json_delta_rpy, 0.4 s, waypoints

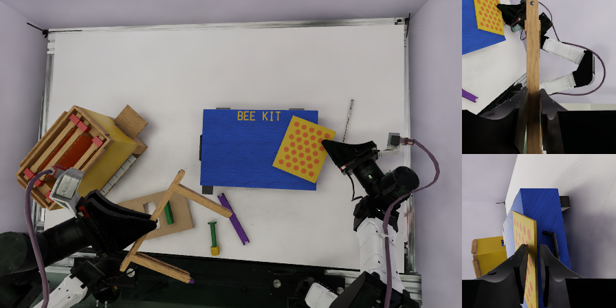R 400 -344 91, 82 49 -29, -14 -33 -93, 14. L 228 26 373, 47 -85 -25, -26 -40 88, 14. Camera 327 -194 896, 5 13 -99, 4 -99 -13

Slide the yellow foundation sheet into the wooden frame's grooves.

{"right": {"position": {"x": 0.3, "y": 1.0, "z": 15.0}, "rotation": {"roll": -0.9, "pitch": 0.0, "yaw": 0.2}, "grip": 0.10}, "left": {"position": {"x": -0.1, "y": -0.2, "z": -0.2}, "rotation": {"roll": -0.2, "pitch": -0.1, "yaw": -0.4}, "grip": 0.00}}
